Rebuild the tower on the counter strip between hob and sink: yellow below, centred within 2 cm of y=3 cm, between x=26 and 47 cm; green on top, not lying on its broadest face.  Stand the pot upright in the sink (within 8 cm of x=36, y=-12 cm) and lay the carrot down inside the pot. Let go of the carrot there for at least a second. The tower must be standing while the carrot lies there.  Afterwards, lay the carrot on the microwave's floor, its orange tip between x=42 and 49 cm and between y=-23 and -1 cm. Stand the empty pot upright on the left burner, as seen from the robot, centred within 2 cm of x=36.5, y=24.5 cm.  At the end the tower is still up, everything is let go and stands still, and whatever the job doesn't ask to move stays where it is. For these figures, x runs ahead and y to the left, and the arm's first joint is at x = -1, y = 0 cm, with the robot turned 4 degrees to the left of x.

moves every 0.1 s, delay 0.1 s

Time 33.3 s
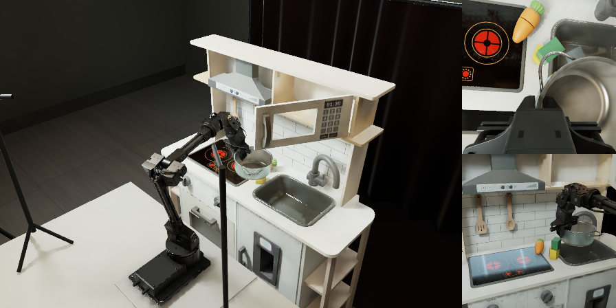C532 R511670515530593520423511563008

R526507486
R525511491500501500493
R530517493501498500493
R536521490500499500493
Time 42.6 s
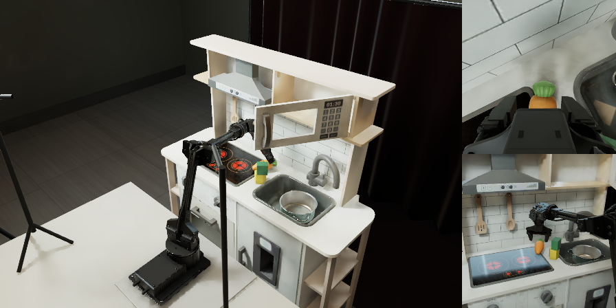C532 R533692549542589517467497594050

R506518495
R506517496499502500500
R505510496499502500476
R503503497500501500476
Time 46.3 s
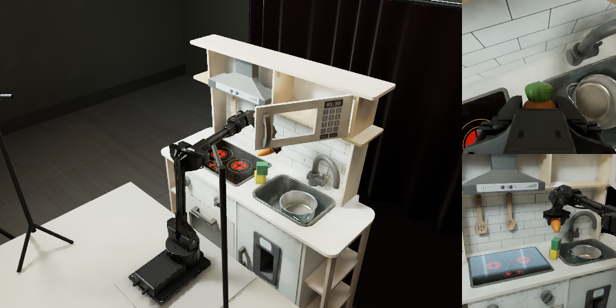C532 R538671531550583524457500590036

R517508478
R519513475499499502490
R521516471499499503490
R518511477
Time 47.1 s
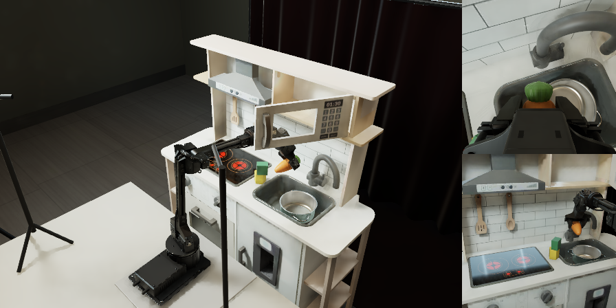C532 R551679514546585524455499589036

R517533478498500504490
R512526483498500504490
R511526484498500504490
R511530485499499504490
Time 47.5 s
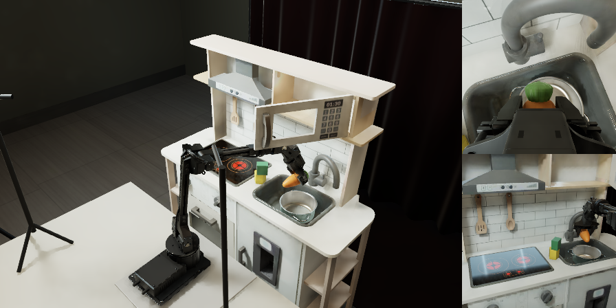C532 R556686508543587523453500588036

R509535487499501503490
R506535490
R502532495
R501529497
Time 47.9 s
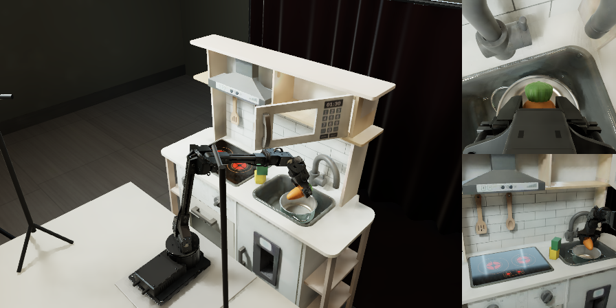C532 R559698505541589522453500588036

R500526498
R499525498
R500523498
R500521498
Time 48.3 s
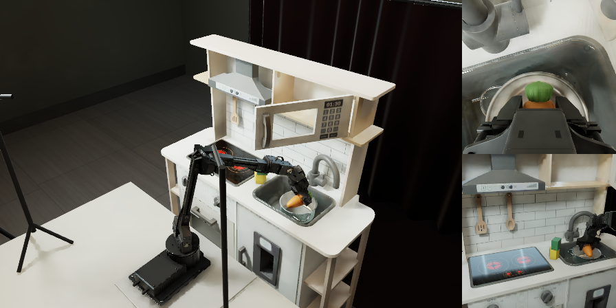C532 R560705505541589522453500588036

R499520498
R499519497
R499517497
R500516497
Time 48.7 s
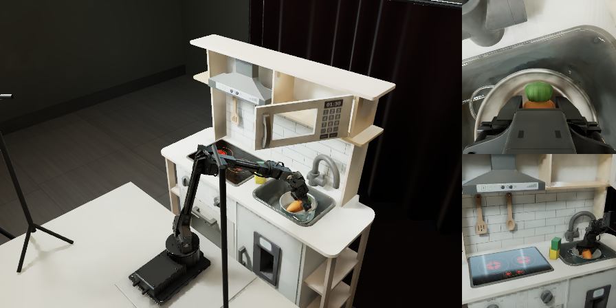C532 R560710505541589522453500588036

R500514498
R500514498
R499513497
R498512498
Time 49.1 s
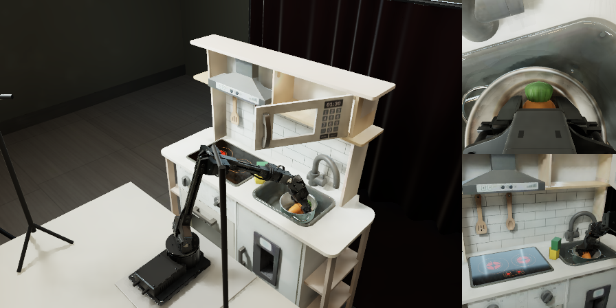C532 R560713505541589522453500588036

R499509498500500501515
R499508498499500501515
R499508497499501501511
R499506497
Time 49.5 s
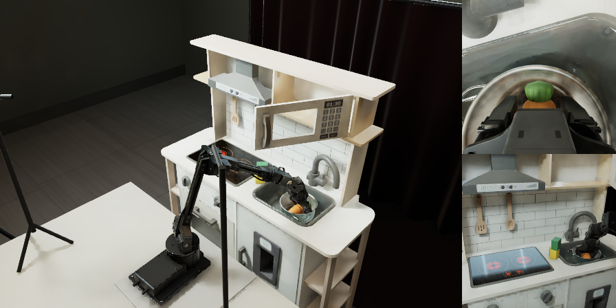C532 R560714505540589523452499588049

R499506498
R499506498
R499504498
R500494500503500495500
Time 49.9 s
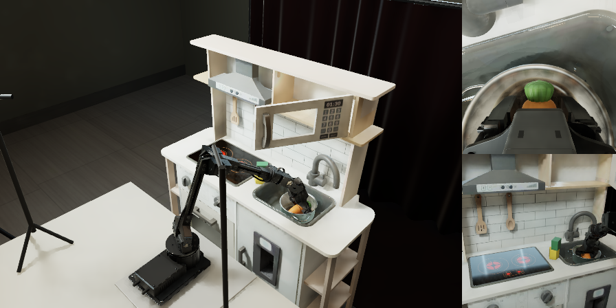C532 R560715505540589522453499588050

R499485501505500491500
R498475502505500489500
R499467504506500488500
R501467505507500487500
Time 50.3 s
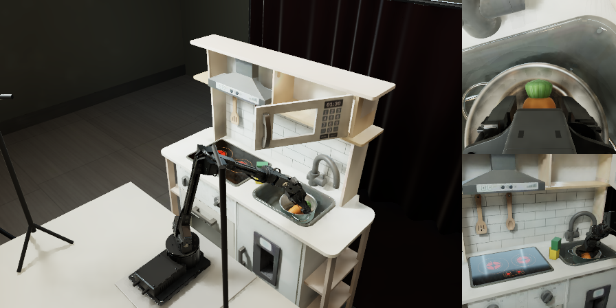C532 R560711505549583526453500588050

R500474504507499487500
R499486503504499492500
R499493502501500497500
R500497502
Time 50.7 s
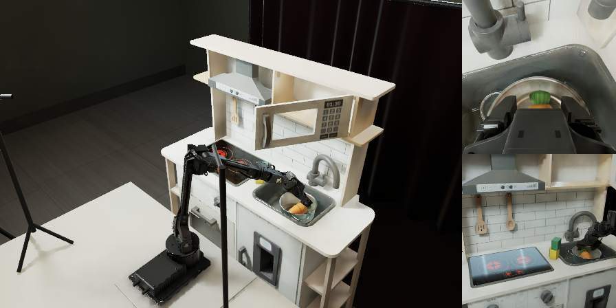C532 R560703505559574531454499589050

R499498501
R499497501
R500497501
R500498501
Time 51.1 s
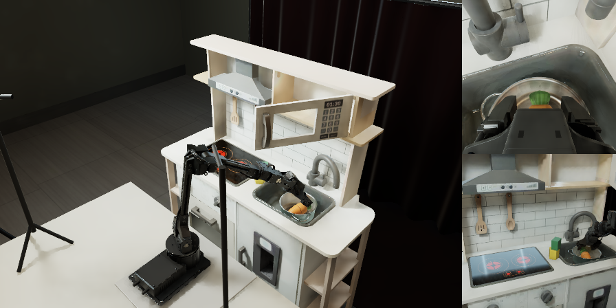C532 R560703505559574531455498589050

hold
hold
R500507496
R499515493
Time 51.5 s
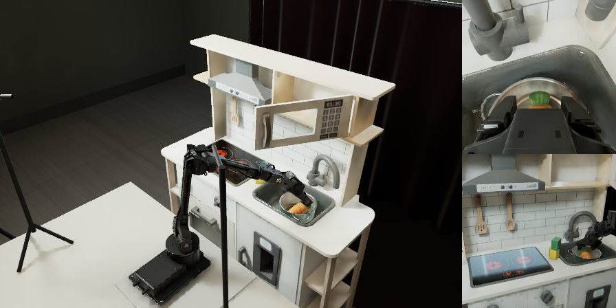C532 R560703505560574531454499589050

R499521494
R501522497
R502523498
R502522499
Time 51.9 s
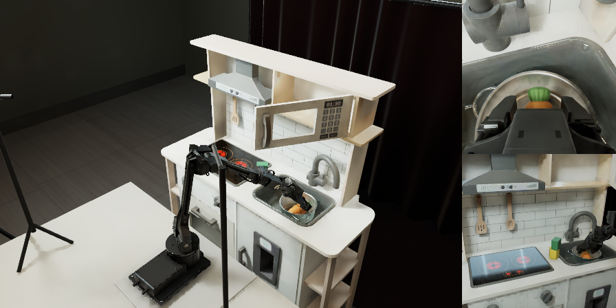C532 R560709505561572533453500588050

R501520499
R501519499
R501513499500500501476
R500507498500500501476
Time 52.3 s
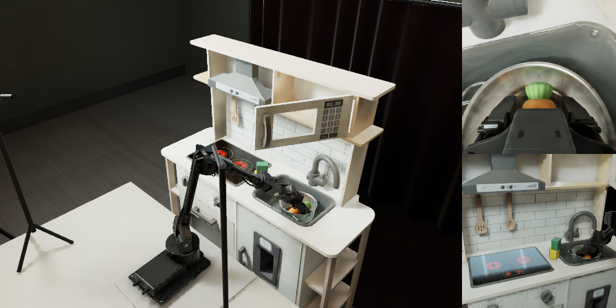C532 R561714505561572533452501588041

R499506498500501502486
R499506498500501502490
R499506498500501502490
R499506498500501502490
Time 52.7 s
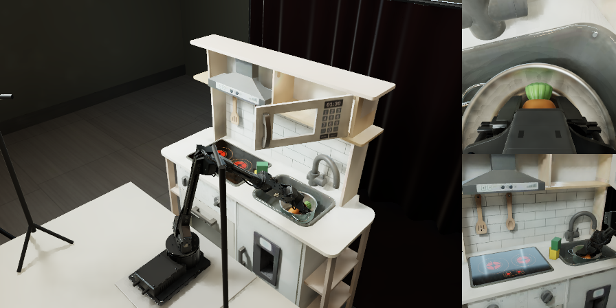C532 R561714505561571533452500588037

R500494499
R499483499
R499467501
R501454503
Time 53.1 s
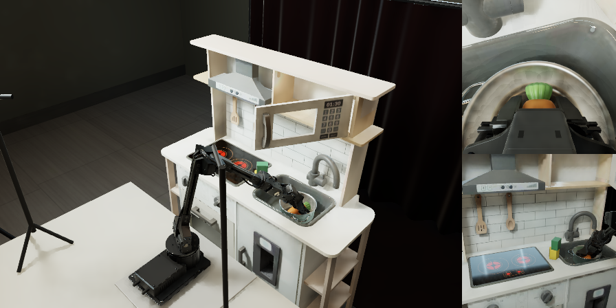C532 R558713504557576531454498589037

R504453504501499496490
R504460505501499496490
R502476503
R502484503501500497490
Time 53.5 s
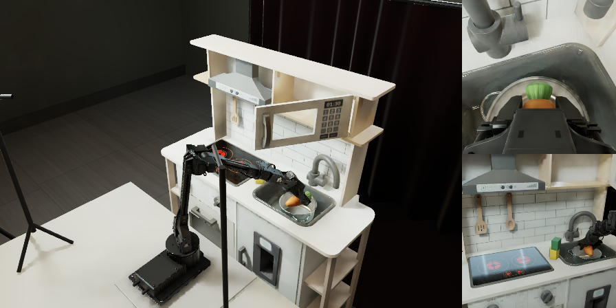C532 R560702504558575531454498589037

R501491502
R501491502
R501491502
R501491503
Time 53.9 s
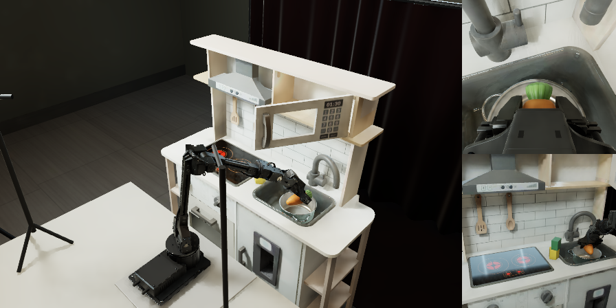C532 R560701504559575531454499589037

R501493502
R501496501
hold
hold
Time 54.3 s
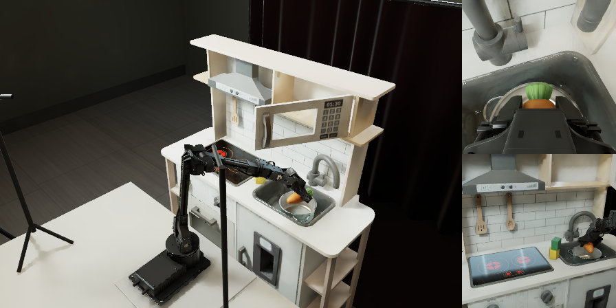C532 R560699504560574531455499589037

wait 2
R498489500504505497490
R497478499508509494490
R493460500510510491490
R490450500511510490490
R488444500510510490490
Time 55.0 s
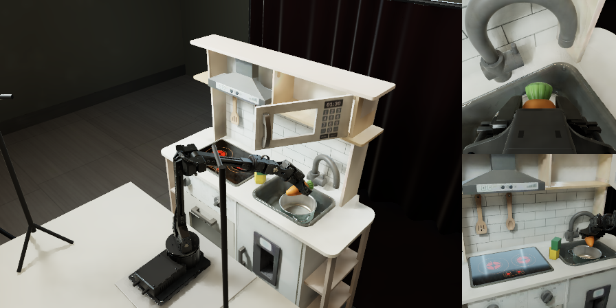C532 R559685503571563530469490595037

R487441500510510491490
R487441501510510492490
R488438502510510490490
R489439502510510490490
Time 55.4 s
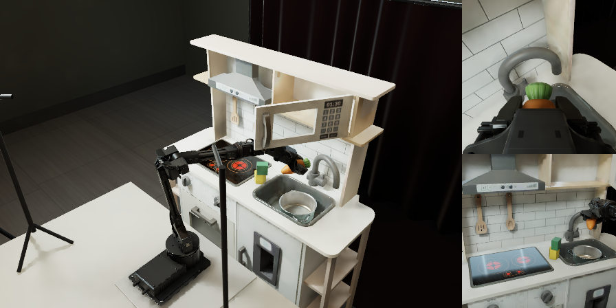C532 R555663502582552525484479596036

R490440503510510491490
R492443505510510491490
R494447508510510491490
R499454512510509492490
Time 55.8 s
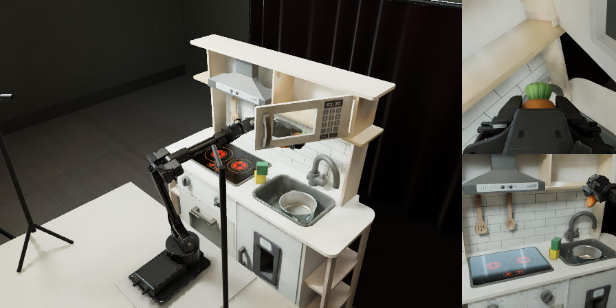C532 R552642502590540518496468595036

R503460516510509493490
R511473520509510493490
R516482525508510493490
R519493527504506497490
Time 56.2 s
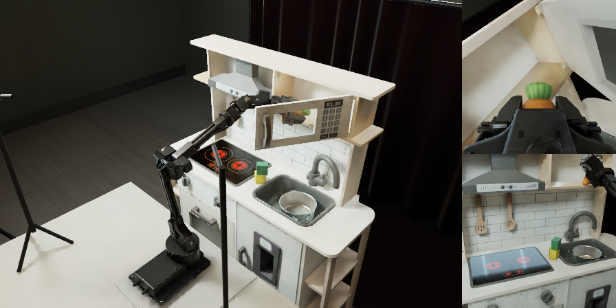C532 R553624506596525508505452588036

R521499526501502500490
R522503521
R521507519
R519510516
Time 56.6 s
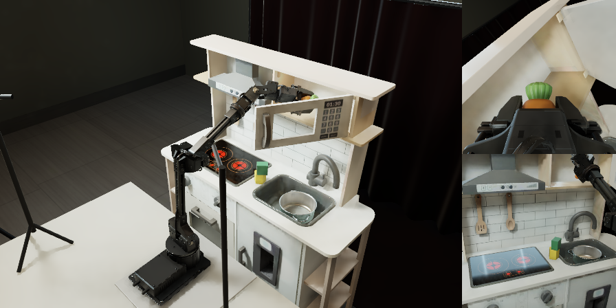C532 R561620514598521504508449586036

R518510515
R516510514
R515509512
R513510511
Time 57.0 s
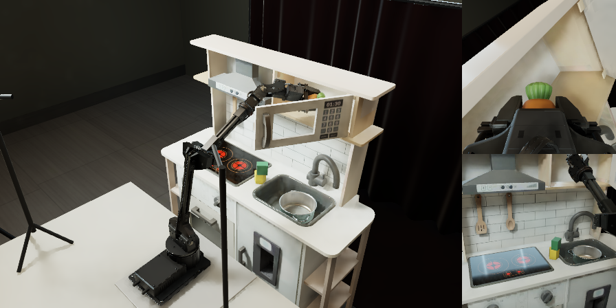C532 R566621519598521505507449586036

R512510510
R508509507
R507509505
R506509504
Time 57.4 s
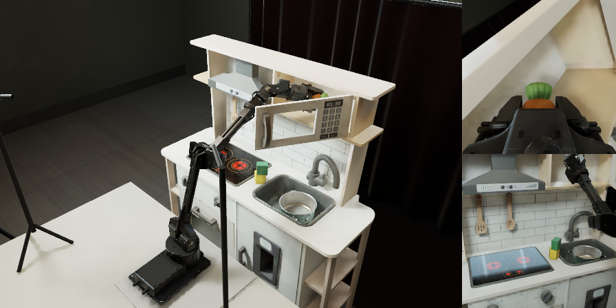C532 R569623521597522505507450586036

R505508504
R504508503
R504509503
R504508502
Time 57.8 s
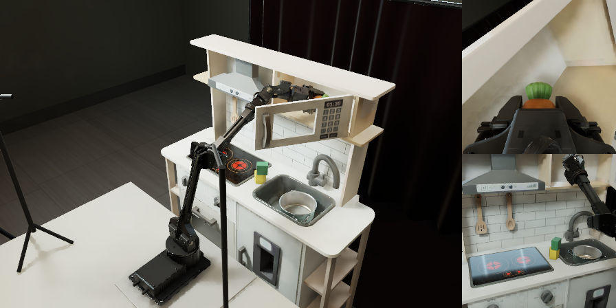C532 R570625522597523505508449586036

R504509503
R504510504
R503508503499499500514
R503505502499499500513
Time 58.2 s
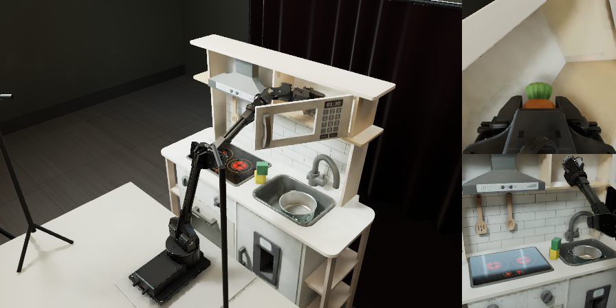C532 R570627523597524505508449586038

R503504502499499500509
R503504502
R502504502
R502503502
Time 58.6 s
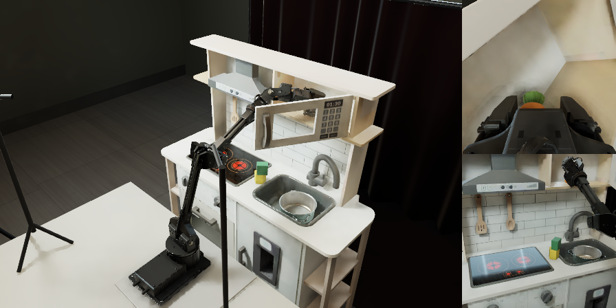C532 R571627523597524505508449586048

R502502501
R501503501
R500502501
hold
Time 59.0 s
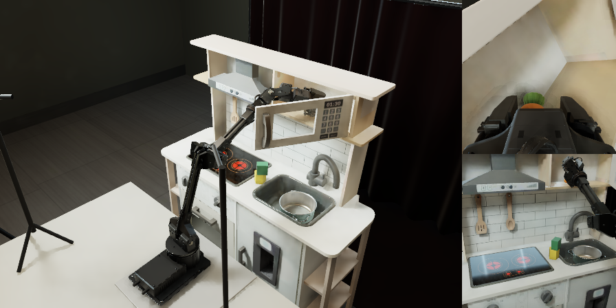C532 R571627523597523505507450586048

hold
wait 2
R495492499
R490484499
R482482494
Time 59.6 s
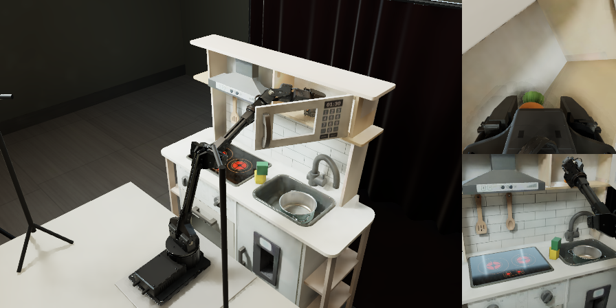C532 R571626523597523505507451587048

R477484491
R470492485
R465495481
R467495481
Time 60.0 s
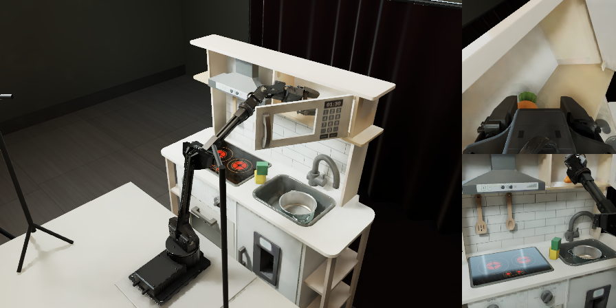C532 R562625517596526503511452587048

R468497482500496499500
R467505483497494501500
R471506485498495502500
R476513489497493502500
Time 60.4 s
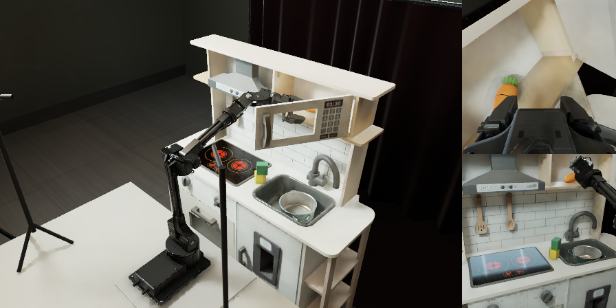C532 R552628510596528506508455589048

R480523492494490503500
R485522495494492504500
R489522495496494503500
R491529498495493503500
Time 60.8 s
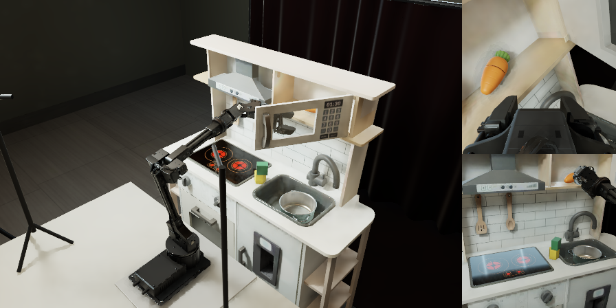C532 R545637509593532515498462593048

R491536498494493504500
R495520497497496502500
R496520497497496503500
R496528499495494503500
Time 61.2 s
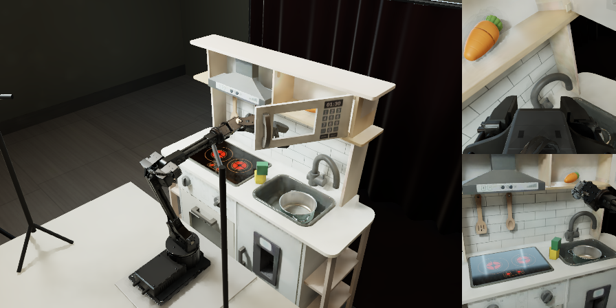C532 R543648509590537521492468594048

R496535499494493504500
R497535499493492504500
R498535499493492505500
R499527498495495504500
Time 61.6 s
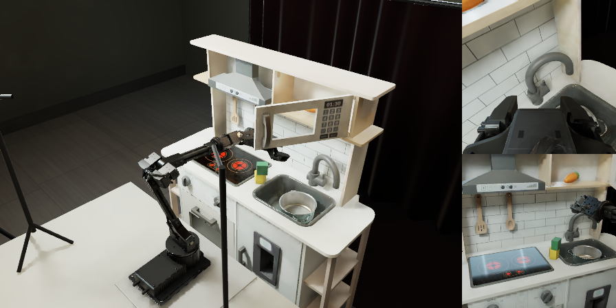C532 R542663509585545527482477596048

R500528500494493505481
R500533501491491506481
R501535500491491507489
R502535501490490507500
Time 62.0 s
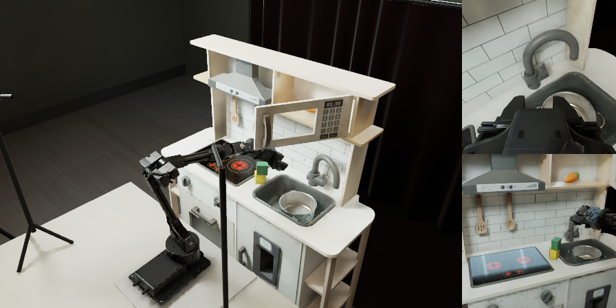C532 R541673509579553532471486595030

R503531501491490507500
R502528501491490507500
R502525501491491507500
R502524502491491507500
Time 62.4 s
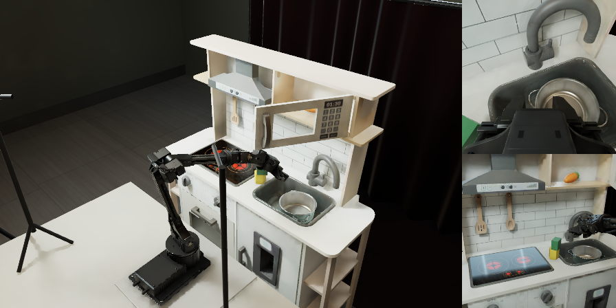C532 R542684510569563535457496590030

R502521502491490508500
R502519501491490508500
R503516500491491507500
R502514501490491507500
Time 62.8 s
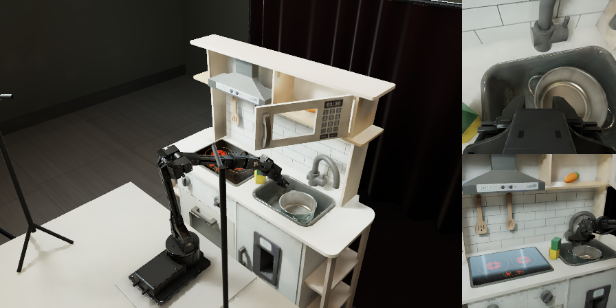C532 R542691511559572536446503584030

R501513501490490508500
R501512502491489507500
R502510501491490507500
R501509501491491507500
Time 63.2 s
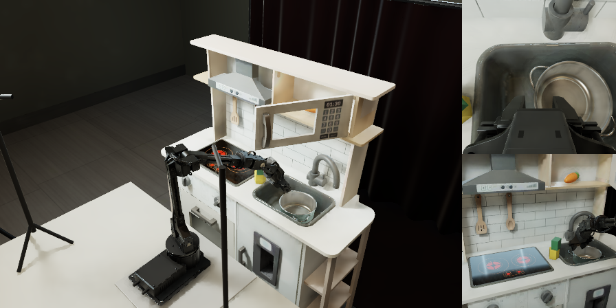C532 R543697511546583532432510573030

R501505501495494505500
R501505501494494505500
R501505501492491506500
R501506501491489506500
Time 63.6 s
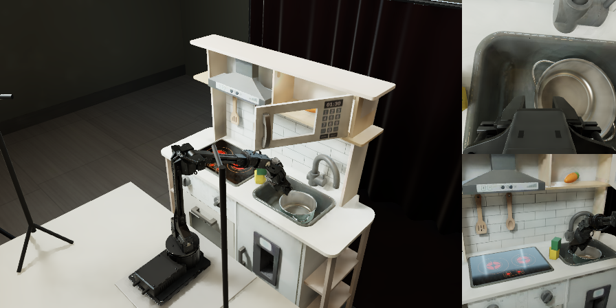C532 R543699511539588529425512565030

R501507501490489507500
R500504500494494505500
R501501501498498502500
hold
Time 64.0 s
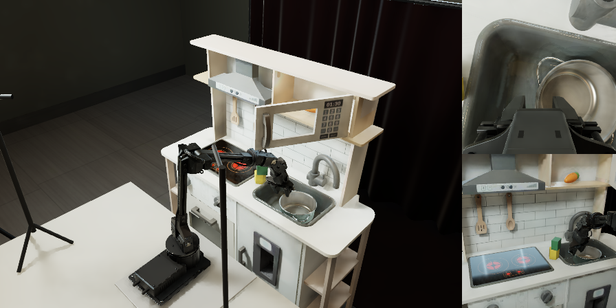C532 R543701511530592524418512556030

hold
hold
hold
hold
hold
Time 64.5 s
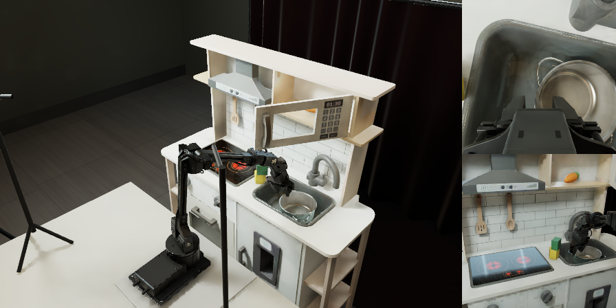C532 R543701511530592524418512556030

hold
R500505501
R500511502
R500516502
